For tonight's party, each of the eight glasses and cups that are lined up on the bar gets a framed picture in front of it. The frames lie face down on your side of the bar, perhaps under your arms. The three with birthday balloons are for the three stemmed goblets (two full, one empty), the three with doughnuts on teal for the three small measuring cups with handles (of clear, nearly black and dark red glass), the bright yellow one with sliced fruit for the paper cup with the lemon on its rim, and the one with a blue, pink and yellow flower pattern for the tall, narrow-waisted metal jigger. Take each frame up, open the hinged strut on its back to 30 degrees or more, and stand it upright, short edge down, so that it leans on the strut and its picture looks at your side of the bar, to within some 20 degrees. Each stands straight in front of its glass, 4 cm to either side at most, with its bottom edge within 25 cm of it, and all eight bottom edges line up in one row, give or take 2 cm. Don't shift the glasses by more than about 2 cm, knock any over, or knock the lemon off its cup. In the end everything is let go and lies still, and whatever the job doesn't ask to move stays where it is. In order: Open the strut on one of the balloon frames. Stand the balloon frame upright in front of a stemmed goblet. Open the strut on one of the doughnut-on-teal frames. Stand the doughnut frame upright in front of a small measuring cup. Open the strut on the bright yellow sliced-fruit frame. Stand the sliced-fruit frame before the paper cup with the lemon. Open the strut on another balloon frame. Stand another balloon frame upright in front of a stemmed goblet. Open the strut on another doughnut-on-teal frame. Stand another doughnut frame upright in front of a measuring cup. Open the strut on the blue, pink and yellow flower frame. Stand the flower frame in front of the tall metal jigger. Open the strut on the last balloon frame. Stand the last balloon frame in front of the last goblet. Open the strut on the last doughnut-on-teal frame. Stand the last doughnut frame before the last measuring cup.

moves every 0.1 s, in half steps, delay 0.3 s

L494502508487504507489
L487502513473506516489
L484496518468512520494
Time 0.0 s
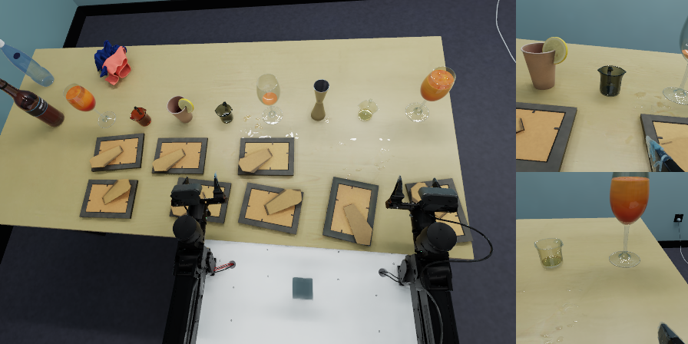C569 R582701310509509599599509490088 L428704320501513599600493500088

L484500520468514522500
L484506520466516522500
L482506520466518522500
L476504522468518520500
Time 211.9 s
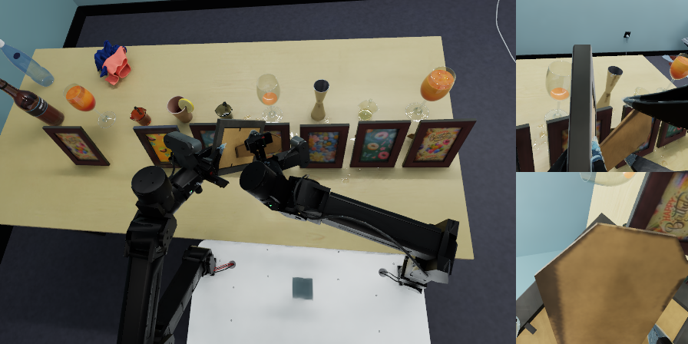C569 R477663326471542586509591459076 L457650319554529579584477451013

R549504456503490485500 L470486511494488501490
R557528462504482474500 L445472519485480499490
R561534470506476472500 L433468521481476498490
R555534473508472472500 L437474519477478499490
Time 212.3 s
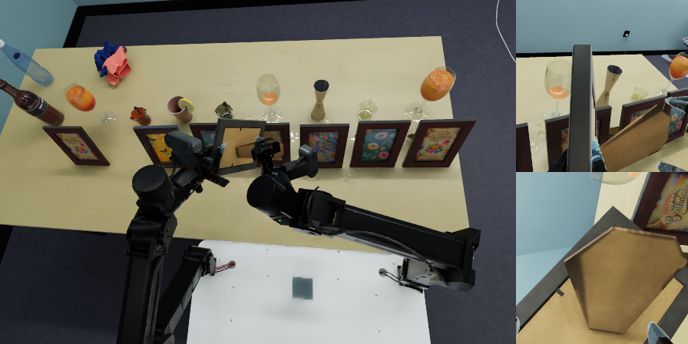C569 R482656317469539587508592461076 L456650319553530579585476453013

R554536475508470473500 L438478514475478499490
R554538477508470472500 L438480514477478497490
R554538477510470471500 L438482514477478497490
R554540477510470473500 L438482514476478495490
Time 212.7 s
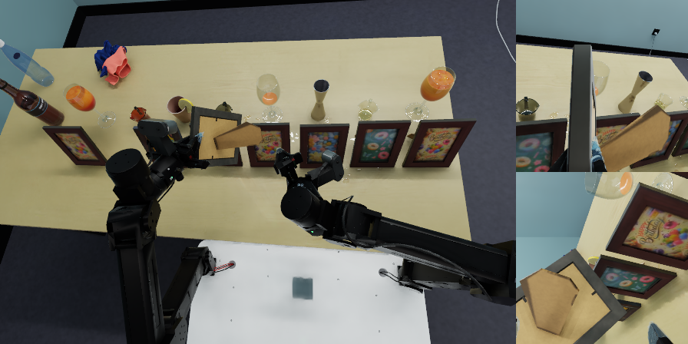C569 R494659312465539585522592467076 L445645324541538583591471469013

R552542476510470473500 L435482513476476495490
R552542476510470473500 L435486511478476495490
R552544476512470473500 L432490509479474497490
R550544476512470473500 L430492510479472497490
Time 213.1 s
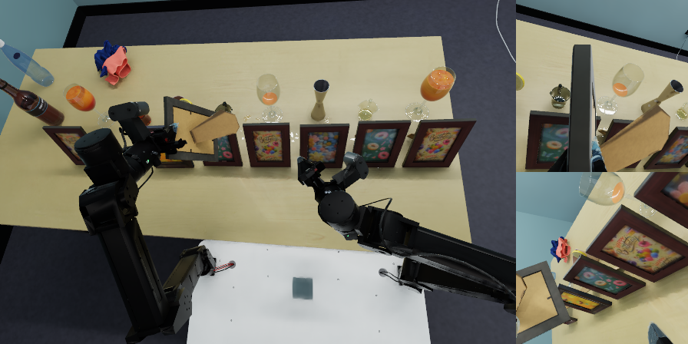C569 R508664309457537582541589481076 L430639328526551582594467492013

R548544475510470473500 L430494510481468496490
R546542475510472473500 L430498508483466496490
R541546474508474473500 L428500506485464495490
R537548475507474476500 L425502505487464497490
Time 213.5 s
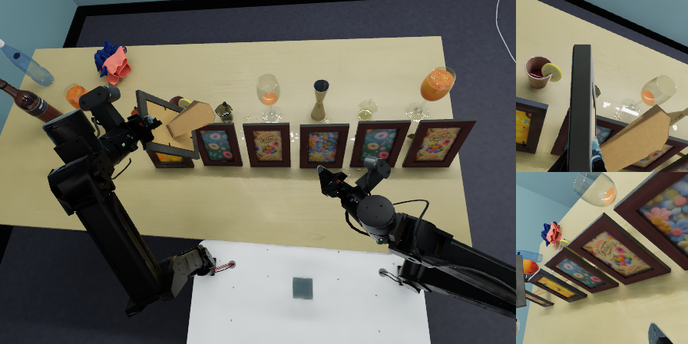C569 R520668306450535579553584496076 L417636331512561578593466513013

R531546474505476478500 L425508503489462496490
R525542476505478478500 L424510501491460498490
R519538477504480481500 L424512501494460499490
R516538480502482483500 L422512501494460501490
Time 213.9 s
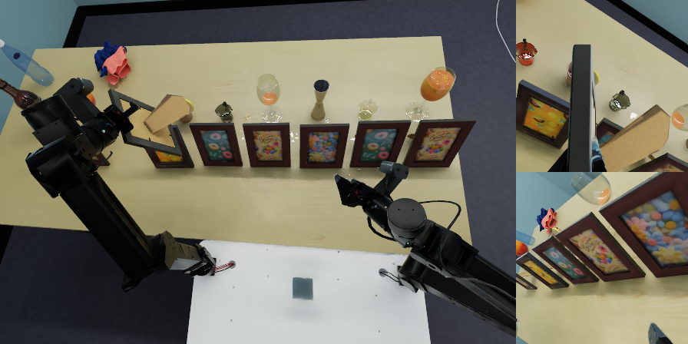C569 R530672303445533577562578510076 L402635334495568573587467536013

R510536481499484486500 L420510502495458503490
R506534482497486488500 L420510500495458503490
R500530484496488491500 L422516499495458503490
R497526486494490491500 L424522499493458504490
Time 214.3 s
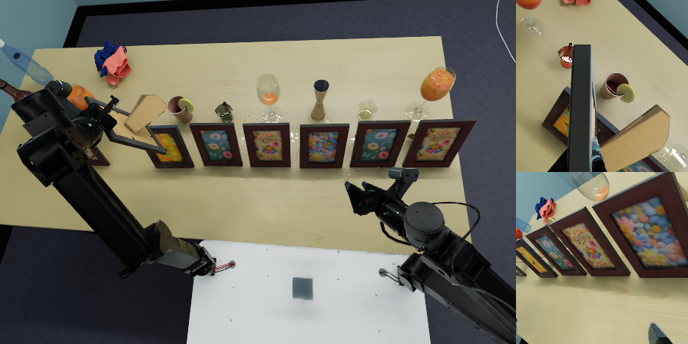C569 R536675300443532575567572520076 L388637335477571566576471558013

R495524489494492493500 L424528501491460506490
R494524491493492495500 L425532503491460506490
R494522491493494495500 L429538502489460507490
R492520492493494495500 L433542501487460505490
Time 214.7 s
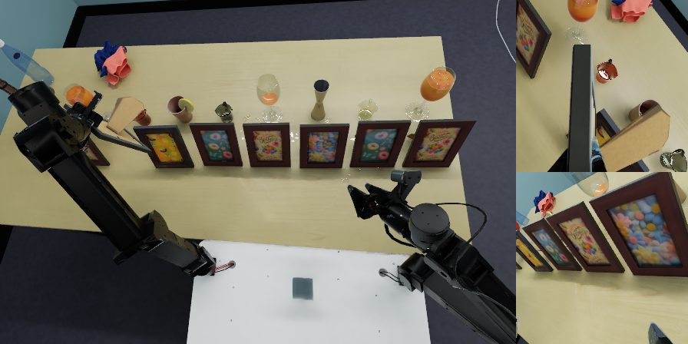C569 R537676299442533574569569523076 L375642336461574555560476576013

R492522492493494495500 L440550497483462506490
R494518493493496497500 L448554496481464506490
R497510495 L455558492477466507490
R498504498 L459560493477468507490
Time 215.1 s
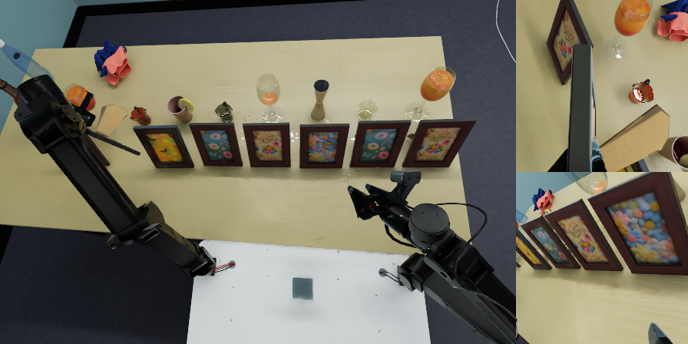C569 R537677299442534574569568523076 L362650337448577537542485589013

L465564490475470508490
L466564487475470508490
L469562491475472508490
L472562492473474508490
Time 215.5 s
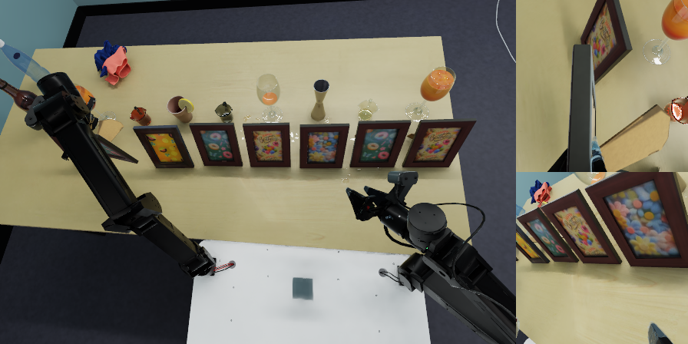C569 R537679298441536572569568523076 L355663338442580516525499597013

L481556504477480509490
L487546515481484508490
L492530528490490509490
L495524530492492508490
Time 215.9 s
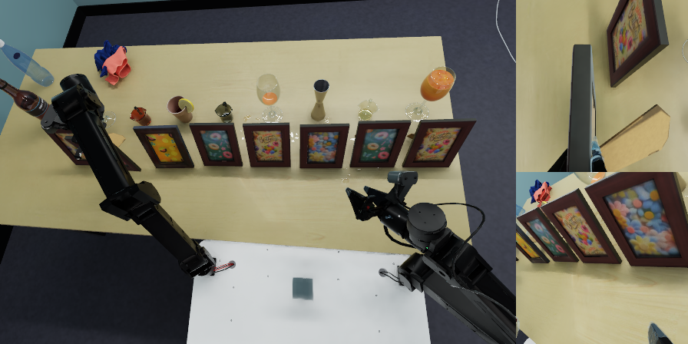C569 R537679298441536572569568523076 L351675340440580499513511599013

L497522523492494508490
L497524513489494507490
L496514501489496507490
L494510491487496507490
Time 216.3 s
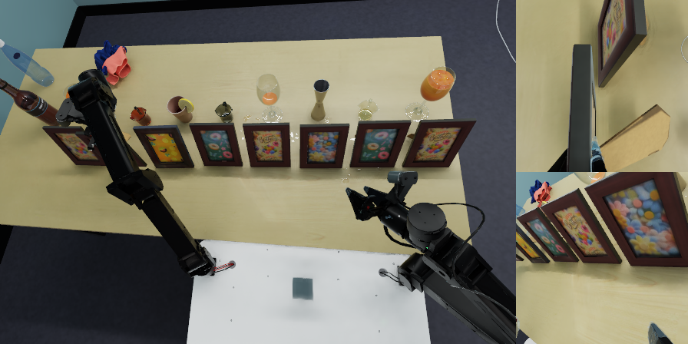C569 R537679298441536572569568523076 L350686349439579492508516598013

L491508490488496509490
L492510492490496509490
L494506491491496506490
L491504490492496508490
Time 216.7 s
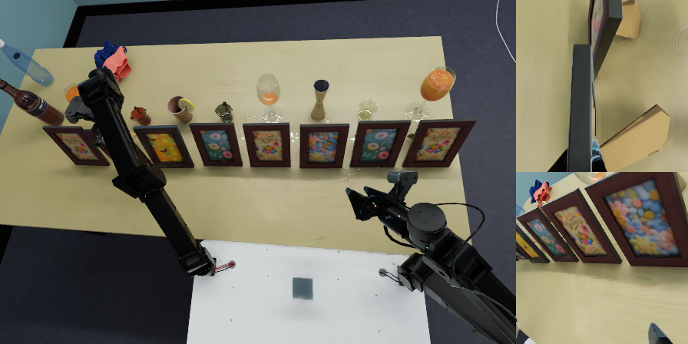C569 R537679298441536572569568523076 L351691353440579490508518598013

L492506483491496506490
L494510483493496504490
L498512484
L499514486
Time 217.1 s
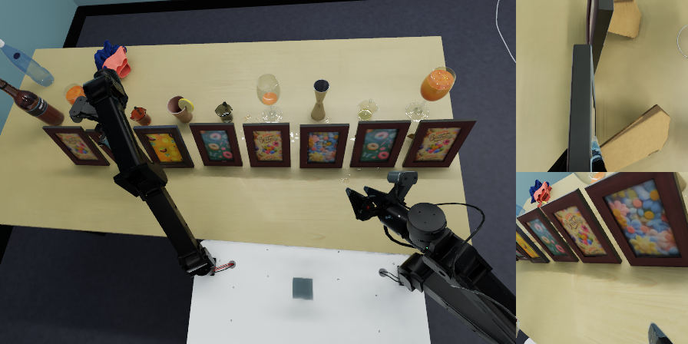C569 R537679298441536572569568523076 L351693355438577489508520598013

L499512486494496499490
L499512486494498499490
L499512486493498497490
L499512486493496497490
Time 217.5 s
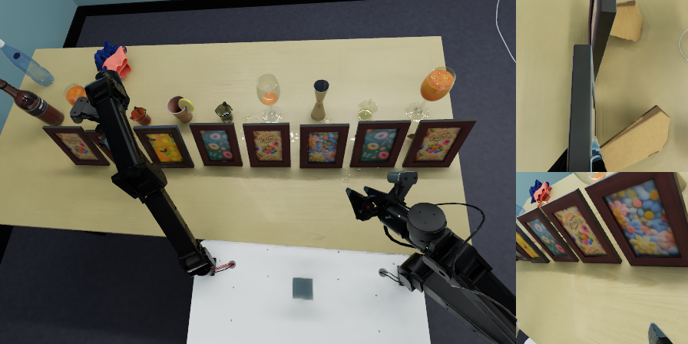C569 R537679298441536572569568523076 L350694354436576489507520598013

L499512486493496497490
L499512486495498497490
L499512488495498497490
L502510489495498495490
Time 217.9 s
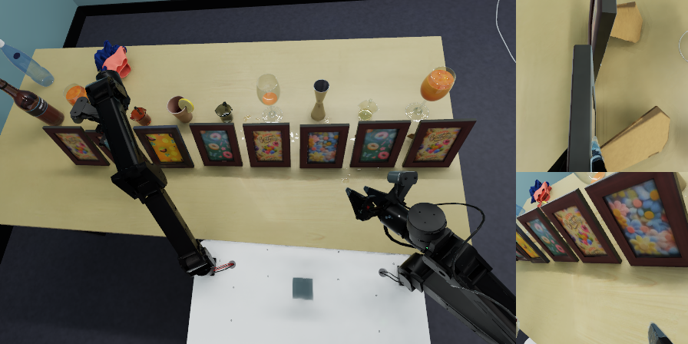C569 R537679298441536572569568523076 L350694354436576489507520598013

L502510491495500495490
L503510493495500497490
L503508495
L503508495
